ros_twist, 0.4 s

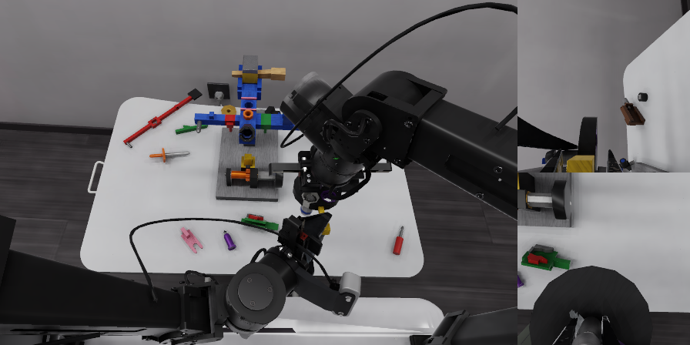R 250 -111 219, 24 1 -97, 3 -100 0, 14. L 177 -112 217, 70 -68 -20, -28 -1 -96, 29. Camera 0 -1 700, 48 -2 -88, 1 -100 3

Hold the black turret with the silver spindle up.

right_twist: {linear: {x: 0.000, y: 0.000, z: 0.000}, angular: {x: 0.00, y: 0.00, z: 0.00}}
right_gripper: {position: 0.000}
left_twist: {linear: {x: 0.000, y: 0.000, z: 0.000}, angular: {x: -0.01, y: 0.01, z: 0.00}}
left_gripper: {position: 0.000}
